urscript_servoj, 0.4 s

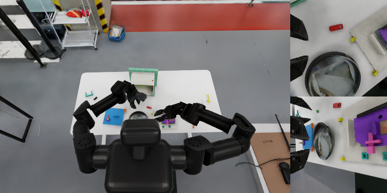R joints -56 -71 77 -125 139 -25 -35, 336 -88 128, 2 71 -70, -100 3 0, 20. L joints -57 28 -68 -88 -22 20 -85, 459 51 65, -10 -19 -98, -84 54 -2, 34. Camera -122 -30 1256, 49 1 -87, 1 -100 -1
servoj([-0.9721, -1.2410, 1.3431, -2.1877, 2.4279, -0.4296, -0.6195]) # right
rq_move(201) # right
servoj([-0.9886, 0.4864, -1.1828, -1.5323, -0.3755, 0.3517, -1.4874]) # left
rq_move(163) # left

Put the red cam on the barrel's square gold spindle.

rq_move(200) # right
servoj([-1.0178, 0.3927, -1.2057, -1.4597, -0.3426, 0.5009, -1.4464]) # left
rq_move(165) # left
